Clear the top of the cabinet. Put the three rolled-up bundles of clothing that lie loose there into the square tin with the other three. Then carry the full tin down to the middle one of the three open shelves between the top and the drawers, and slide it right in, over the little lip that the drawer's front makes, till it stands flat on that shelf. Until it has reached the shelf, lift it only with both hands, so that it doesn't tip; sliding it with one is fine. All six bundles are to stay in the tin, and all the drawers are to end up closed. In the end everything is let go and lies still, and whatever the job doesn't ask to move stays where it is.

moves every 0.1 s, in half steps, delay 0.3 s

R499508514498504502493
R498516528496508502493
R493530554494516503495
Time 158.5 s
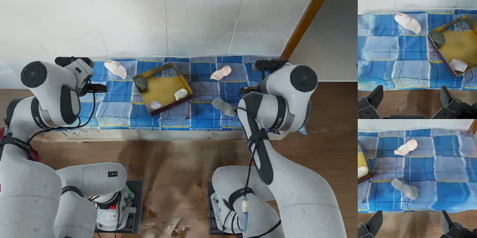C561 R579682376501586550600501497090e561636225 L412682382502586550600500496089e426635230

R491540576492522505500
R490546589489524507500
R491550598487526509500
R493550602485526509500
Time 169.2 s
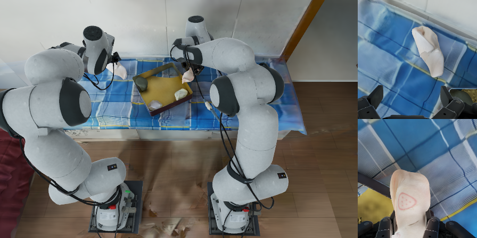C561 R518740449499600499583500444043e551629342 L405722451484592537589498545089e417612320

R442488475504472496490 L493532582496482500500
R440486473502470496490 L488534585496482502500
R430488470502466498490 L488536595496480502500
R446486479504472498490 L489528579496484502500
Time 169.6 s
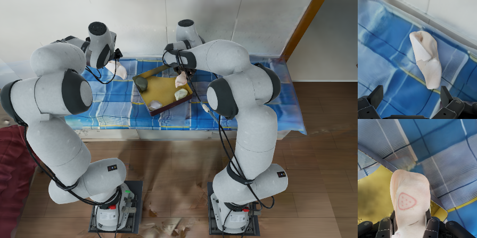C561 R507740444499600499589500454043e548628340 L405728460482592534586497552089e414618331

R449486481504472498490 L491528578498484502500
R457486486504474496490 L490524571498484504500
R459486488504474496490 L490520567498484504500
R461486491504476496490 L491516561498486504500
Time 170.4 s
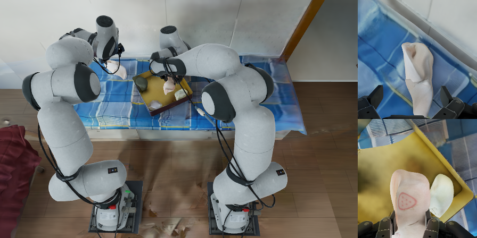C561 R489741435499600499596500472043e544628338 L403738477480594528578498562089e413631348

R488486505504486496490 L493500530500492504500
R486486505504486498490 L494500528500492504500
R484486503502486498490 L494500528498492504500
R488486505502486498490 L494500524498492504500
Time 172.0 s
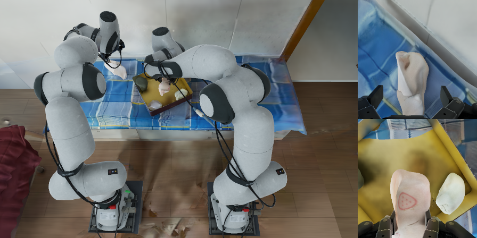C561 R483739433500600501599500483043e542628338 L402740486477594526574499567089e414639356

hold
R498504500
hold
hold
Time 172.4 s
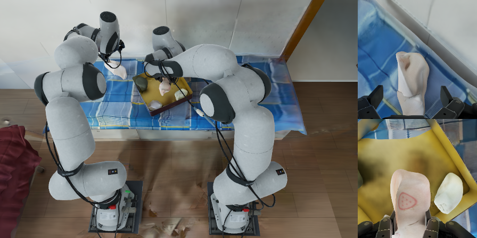C561 R483739433500600501599500483043e543628338 L402740486477594526574500567089e414639356

hold
hold
hold
hold
R500508500 L500512496498504498500
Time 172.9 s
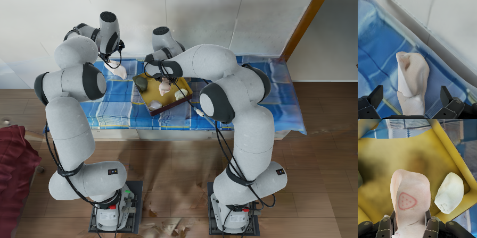C561 R483740433500600500599500483043e542628338 L402740486477594526574500567089e413640356

R498520498500498500490 L501526494496508496500
R498542498500496500490 L501556488491512493500
R496562500 L503582484489516491500
R496558502502494502490 L505578486489516489500
R494568503504496502490 L509584493493514489500
R494576503506496503490 L512586501497512488500
R496560504506498503490 L514566505499508490500
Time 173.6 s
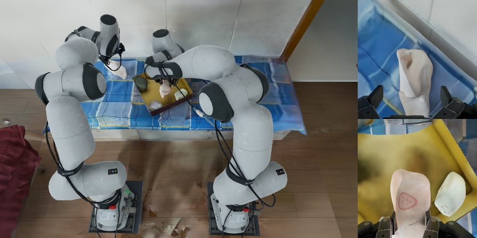C561 R484745432501600498599499485043e542630340 L401747484478595522576502565089e413642357

R498560502 L513564507501506490500
R500560502 L511560509503506492500
R502558504 L507548511503506492500
R502556504 L503540510503504494500
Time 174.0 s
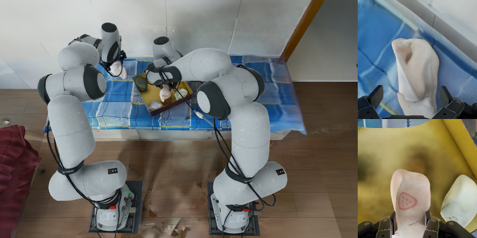C561 R483754432501600498599499486043e541634344 L401758482480596520578503563089e411646360

R502544504 L501524512503504494500
R502532502506500499490 L503512512504504496500
R502518504506500499490 L503504512504504496460
R500508504506502499490 L503502512504504496460
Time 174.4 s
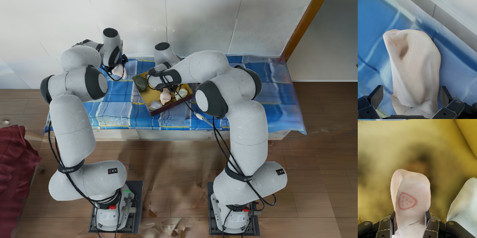C561 R483763432500600498599500487043e540637346 L402765481482596519578502562089e411649362

R499504506506502501518 L503504510502504496460
R499502506506502501518 L503504508502504496460
R499502506506502501518 L501504506502504496460
R499502506506502501511 L502506504500502496460
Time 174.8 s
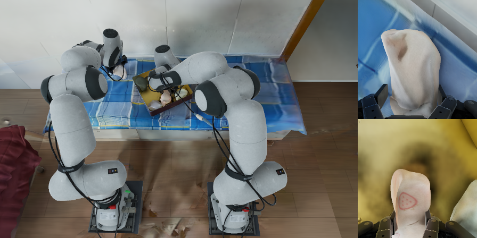C561 R483765432500600497599499487043e540638347 L402766482482596520578502562072e411650362

R500492502 L502500502500502498460
R500482498 L502492500500502498460
R501450494 L502462500500500498460
R503420494 L502432500
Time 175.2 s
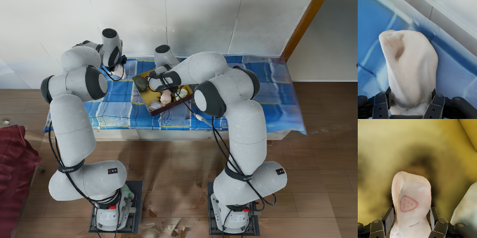C561 R483765433500600499599500487061e540638347 L402766483483596521579500561055e411650362

R513392489500498500500 L507396495500502500490
R526374478498496500500 L509366485
R551394464496486500526 L525372468496510502490
R576420455494476499526 L540390453494518501490
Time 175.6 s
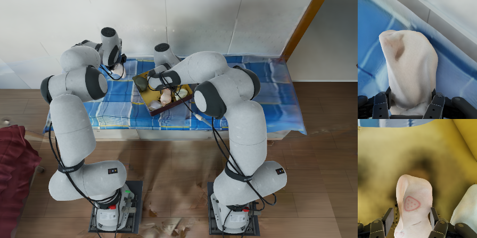C561 R482761435500600502599500487061e540636346 L402763485485596523580498560055e411649362

R587450447492472499522 L545422444492520501490
R595472444492470501512 L552450430492524501490
R596482440492466501500 L557466423492528501490
R598484440492464503500 L561470419494532499490
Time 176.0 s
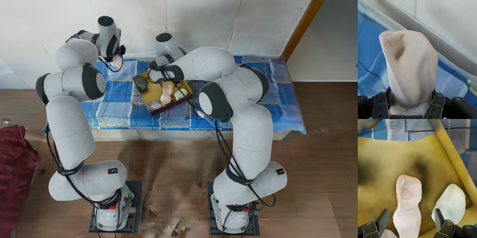C561 R488746435501600504600500494079e543629339 L405747486485596526583498556055e412642358

R571486450496472504500 L546472432496524500490
R568484454498472504500 L544470432496524500490
R570484454500470504500 L546468432498526502490
R578484453497466506500 L556468429498530500490
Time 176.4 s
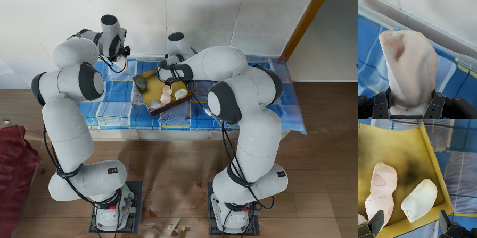C561 R502745431502600501600498510087e548624334 L414743481489596525590499544055e413637353

R562484459499474506500 L546472438498524500490
R568482460499472506500 L548474436498526502490
R570482458499470506500 L548476434500528502490
R580482455499466506500 L556478431500530502490
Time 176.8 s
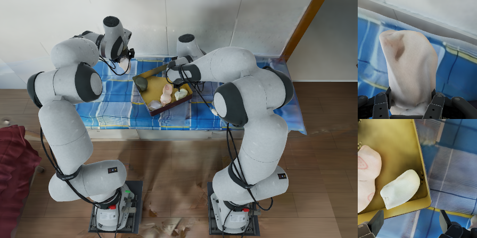C561 R512745427502600500597498522087e552620331 L420741476492596526594499533054e414633350

R562484461500474504500 L544480438500524502490
R566482462502472504500 L544482434498524502490
R568482462502468504500 L546486434500526502490
R580482459502464504500 L554488430500530502490
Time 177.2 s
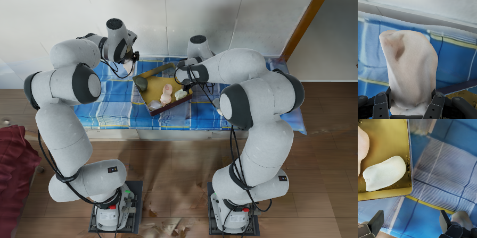C561 R525744423502600500593499537087e556617325 L429740471496596527598499518054e415629346

R565484466502474504500 L542488437500524502490
R569484466502474504500 L544488436498524502490
R571484464502470504500 L546488434500528502490
R582484463502466504500 L552488430500530502490
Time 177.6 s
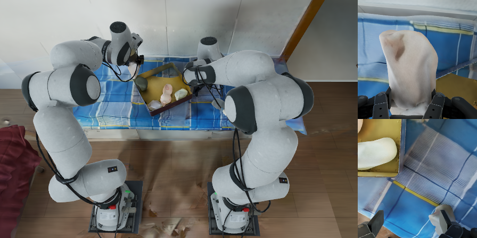C561 R535743420502600499586499551087e558614321 L437740466500596527600499504054e416626343

R563484469502474504500 L539488439500524502490
R567484468502474504500 L542490435500526504490
R567482468504470504500 L546490434500528504490
R571484468504468504500 L550490432500530504490
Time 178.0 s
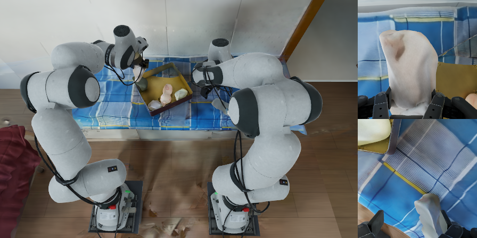C561 R547742416501600499578500563087e560613317 L445740461504596527600498491054e416624341

R555484473504476504500 L537490441500522504490
R540486477504482504500 L533488443500522504490
R524486482502486504500 L527488446500520504490
R516488483502488504500 L527490448500520502490
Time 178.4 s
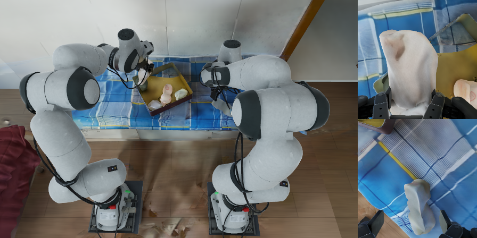C561 R558741413501600499569500573087e562611313 L453741455508596526597498477054e417622339

R513488485502490504500 L524490450500518504490
R513488487502492504500 L518490453500514504490
R511488489504494504500 L514490459500512504490
R507488489504496504500 L509488461500510504490
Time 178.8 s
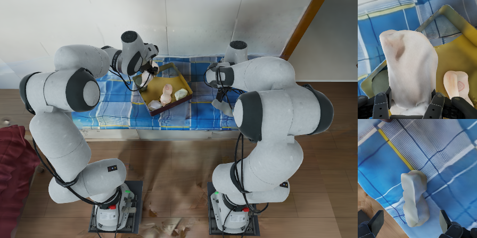C561 R562741412501600499564500577087e562611311 L459741451511596525594498467054e418621337

R503488490 L507488462502508504490
R499488492 L507488462502508504490
R499490492 L509490463500508504490
R499490494 L505488464500506504490
